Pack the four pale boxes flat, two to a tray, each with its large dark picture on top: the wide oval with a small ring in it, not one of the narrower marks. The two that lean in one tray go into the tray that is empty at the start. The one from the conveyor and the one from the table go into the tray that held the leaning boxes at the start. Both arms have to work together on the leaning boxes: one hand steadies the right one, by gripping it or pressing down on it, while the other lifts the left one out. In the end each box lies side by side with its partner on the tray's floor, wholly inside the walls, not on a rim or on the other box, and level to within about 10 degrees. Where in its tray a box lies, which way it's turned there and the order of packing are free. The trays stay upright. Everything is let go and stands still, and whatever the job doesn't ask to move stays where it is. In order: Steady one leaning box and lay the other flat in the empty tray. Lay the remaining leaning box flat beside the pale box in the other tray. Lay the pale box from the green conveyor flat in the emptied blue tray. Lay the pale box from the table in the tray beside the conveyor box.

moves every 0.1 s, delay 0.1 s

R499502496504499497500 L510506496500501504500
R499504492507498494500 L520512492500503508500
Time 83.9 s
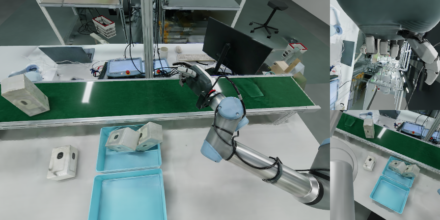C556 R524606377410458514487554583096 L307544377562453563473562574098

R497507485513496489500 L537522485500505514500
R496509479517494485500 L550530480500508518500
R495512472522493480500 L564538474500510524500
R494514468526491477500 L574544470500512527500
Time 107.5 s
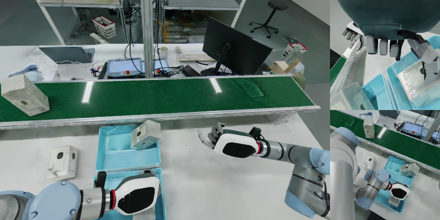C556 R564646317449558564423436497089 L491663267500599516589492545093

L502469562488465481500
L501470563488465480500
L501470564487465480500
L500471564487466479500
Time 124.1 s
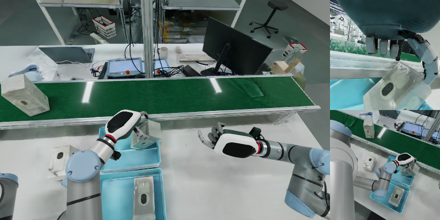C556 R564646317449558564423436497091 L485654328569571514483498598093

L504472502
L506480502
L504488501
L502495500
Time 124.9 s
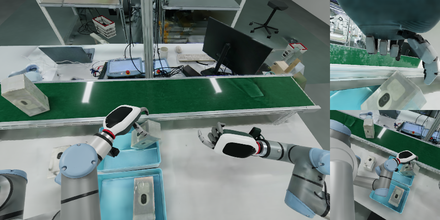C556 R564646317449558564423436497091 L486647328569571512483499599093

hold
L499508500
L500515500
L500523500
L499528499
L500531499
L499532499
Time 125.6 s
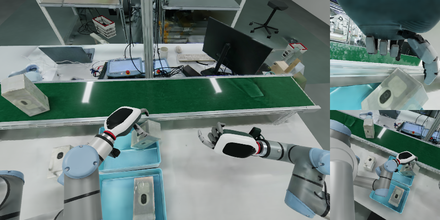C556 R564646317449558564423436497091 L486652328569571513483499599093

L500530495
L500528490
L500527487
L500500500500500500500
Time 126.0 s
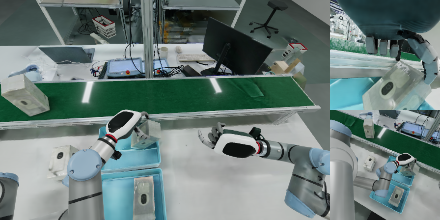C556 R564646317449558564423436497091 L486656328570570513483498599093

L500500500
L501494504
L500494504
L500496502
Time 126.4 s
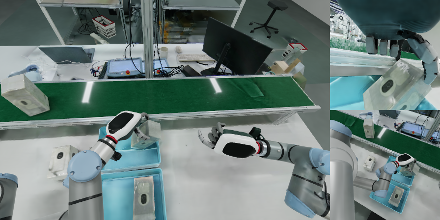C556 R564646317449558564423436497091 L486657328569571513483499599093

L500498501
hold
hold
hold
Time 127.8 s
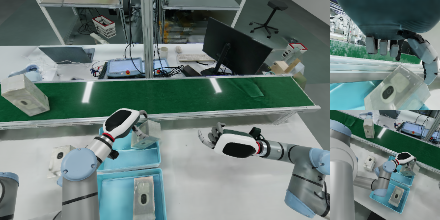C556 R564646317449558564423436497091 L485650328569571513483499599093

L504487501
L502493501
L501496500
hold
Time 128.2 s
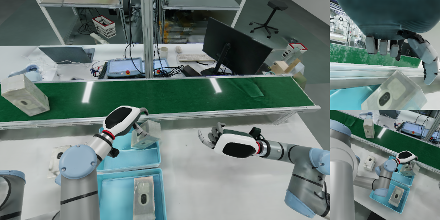C556 R564646317449558564423436497091 L486647328569571513483499599093

hold
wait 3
L500509500
L500516500
L500524500
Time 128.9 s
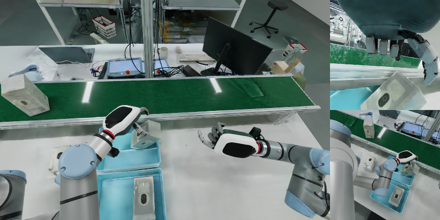C556 R564646317449558564423436497091 L486647328570571513483499599093

L500529500
L500532500
L500532499
L500530495
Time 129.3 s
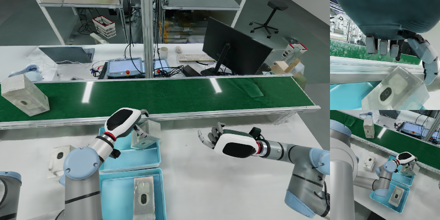C556 R564646317449558564423436497091 L486654328570571513483499599093

L500527490
L500527488
L500500500500500500500
hold
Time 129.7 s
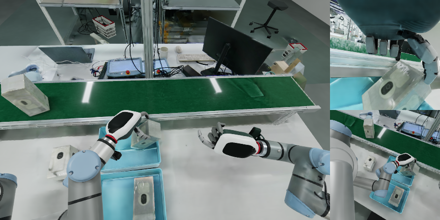C556 R564646317449558564423436497091 L486658327570570513483498599093

L501491506
L501492506
L502494506
L501496504
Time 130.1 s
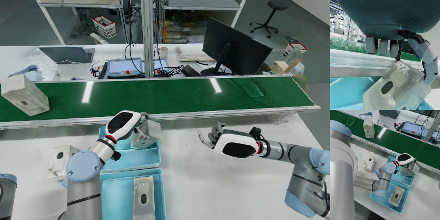C556 R564646317449558564423436497091 L486656328570570513483498599093

L500499502
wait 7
L494492499
L488484497
L494475498
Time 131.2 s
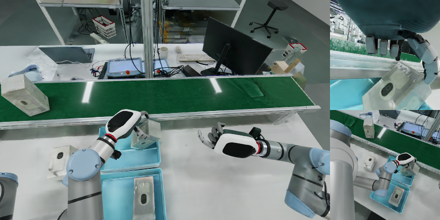C556 R564646317449558564423436497091 L486655328570570513483498598093

L502468500499501501500
L505474500
L506480501
L504488500
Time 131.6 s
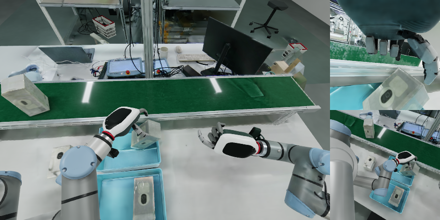C556 R564646317449558564423436497091 L485648328569571513483499599093

L502493500
L501496500
L501497500
hold
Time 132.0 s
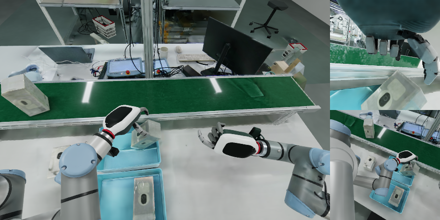C556 R564646317449558564423436497091 L486647328569571512484499599093

hold
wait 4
L500508500
L500516500501500501500
L500524500
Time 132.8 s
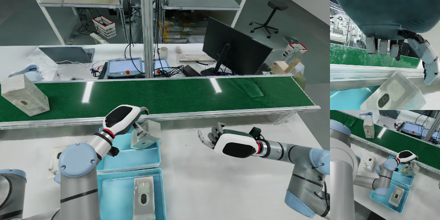C556 R564646317449558564423436497091 L486647328570571512484499599093

L500529499
L500532499
L500533499
L500530494
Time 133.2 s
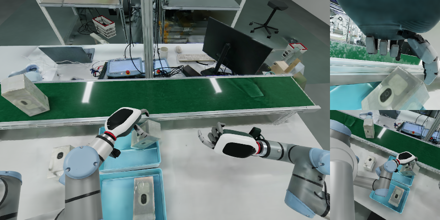C556 R564646317449558564423436497091 L486653329569571513484498599093

L500528490
L499527487
L500528485
L496534485
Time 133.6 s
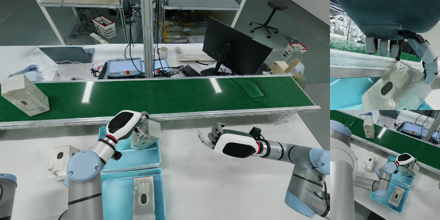C556 R564646317449558564423436497091 L486657328570570514483497598094

L492539486
L490536493
L487536494
L485533495
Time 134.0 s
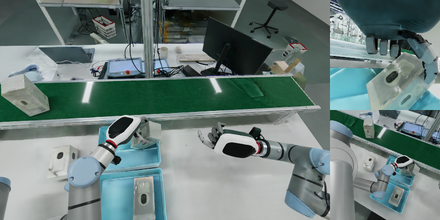C556 R564646317449558564423436497091 L485664325569571513484498599094

L484531495
L484530496
L484529496
L488522496
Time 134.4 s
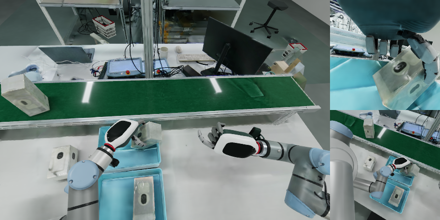C556 R564646317449558564423436497091 L481672324569571513484498599094

L491516497
L495510498
L497506498
L498504499
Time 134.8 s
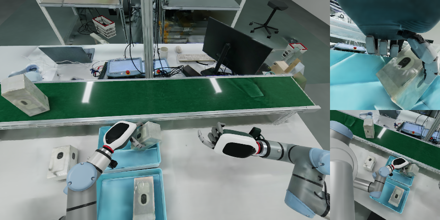C556 R564646317449558564423436497091 L479675323569571513484498599094

L499503499
L499503499
L500502499
hold
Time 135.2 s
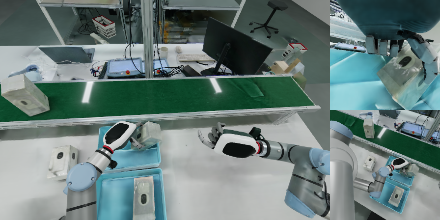C556 R564646317449558564423436497091 L479676323569571513484498599094

hold
hold
hold
hold
L500499500500500499460
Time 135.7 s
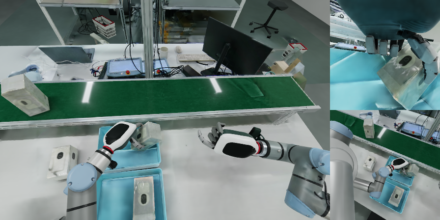C556 R564646317449558564423436497091 L479676323569571513484498599094

L500499500500500499460
L500500500500500500460
L500500500500500500460
L500500500500500500460
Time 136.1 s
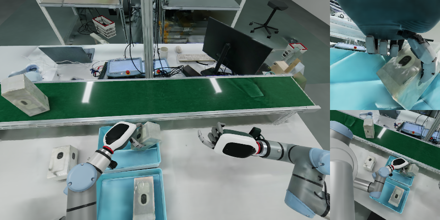C556 R564646317449558564423436497092 L479676323569571513484498599083

hold
L500491499500501501490
L499482498501502502490
L498473493502507505490
L497467488504511509490
L495463480505518513490
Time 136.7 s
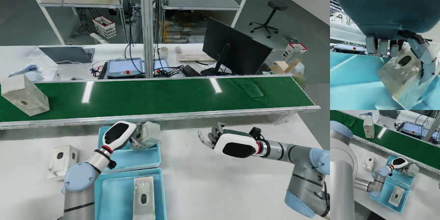C556 R564646317449558564423436497092 L479672322568573511487497599083

L492461473507523516490
L489459466508527518490
L487459461509529520490
L486459457510531520490
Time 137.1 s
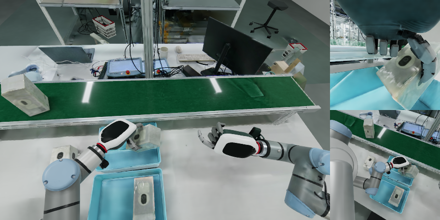C556 R564646317449558564423436497092 L477664316560580504504492600083

L485460455511532520490
L484463452511533519490
L483465451512533519490
L482469448512534518490
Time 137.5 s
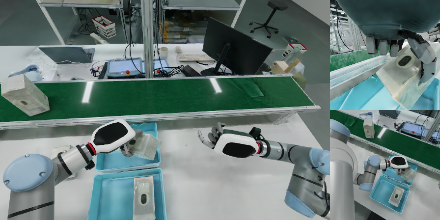C556 R564646317449558564423436497092 L474654305546589497532487594083

L482472445513534517490
L482478442513534516490
L482483439513535516490
L481489436513535515490
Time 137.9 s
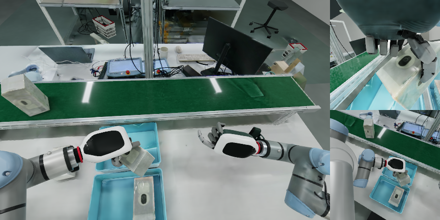C556 R564646317449558564423436497092 L469647290530595495562484577083

L481494434512535514490
L481499433512536513490
L481503432512536513490
L482508432511536512490
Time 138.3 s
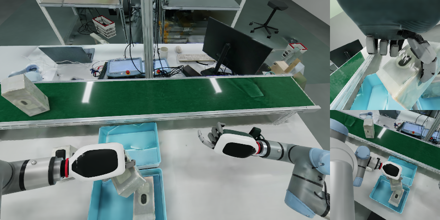C556 R564646317449558564423436497092 L465646275517598498583486554083

L482512434511536512490
L483516441510534511490
L485519447509532510490
L488520459507528508490
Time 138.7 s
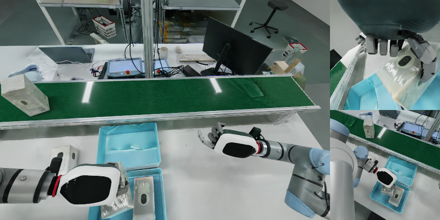C556 R564646317449558564423436497092 L460650260507600504596492527083

L491520468506524507490
L494516479504517505490
L496510487503511503490
L498506493501506502490
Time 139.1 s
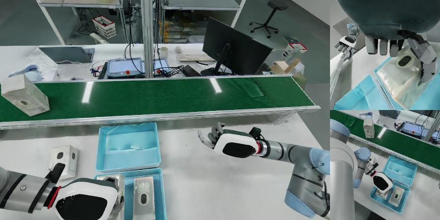C556 R564646317449558564423436497092 L458653253503600507599496510083

L499503497501503501490
hold
hold
hold
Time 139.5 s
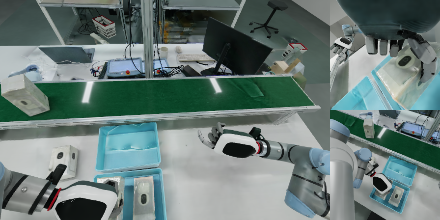C556 R564646317449558564423436497092 L458654251503600508600497506083

hold
hold
L500512500
L500524499499499500490
L500540499
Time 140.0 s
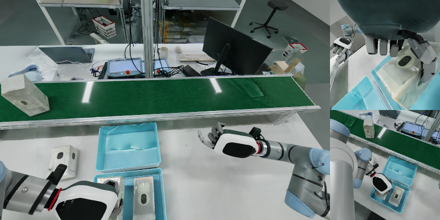C556 R564646317449558564423436497092 L458655251502600508600497505083

L500551499
L500558499
L499562499
L499557500
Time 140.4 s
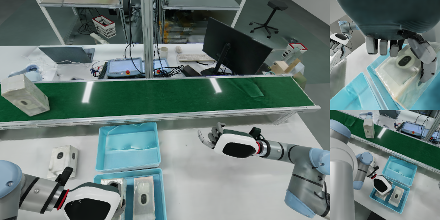C556 R564646317449558564423436497092 L458668251502600507600497506083

L499552500
L499541500
L499531500
L499520500499500499520
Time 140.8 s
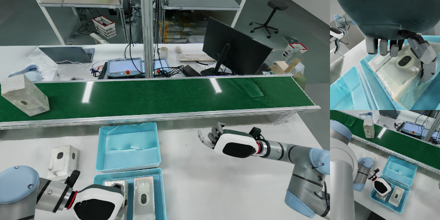C556 R564646317449558564423436497092 L458679251502600507600497506083

L499512500499500499520
L499506500499500499520
L499503500499500500506
L499501501
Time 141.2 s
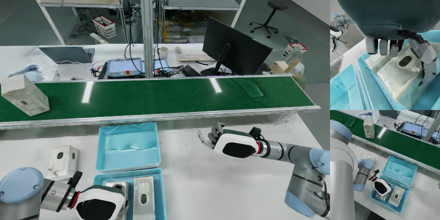C556 R564646317449558564423436497092 L458683251503600507600496506088

hold
hold
L500505500501500495500
L499510500501500491500
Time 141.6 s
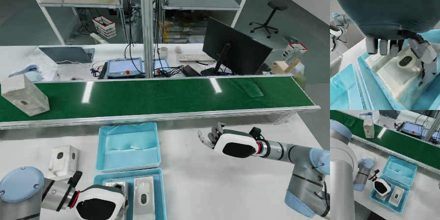C556 R564646317449558564423436497092 L458683251503600506600497506088

L499515500502500483500
L498519500502500478500
L497518499502500475500
L497516499502500474500
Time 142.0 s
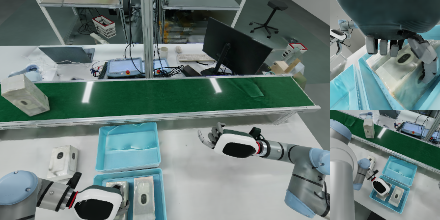C556 R564646317449558564423436497092 L459687251518598507598482506089

L496511499501500481500
L496508500501499487500
L496507500500499493500
L498509500
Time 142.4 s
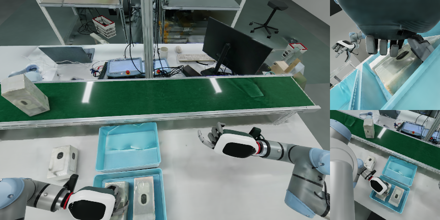C556 R564646317449558564423436497092 L458687251532594508594467505094

L499509500
L498508500
L499508500
L499508500
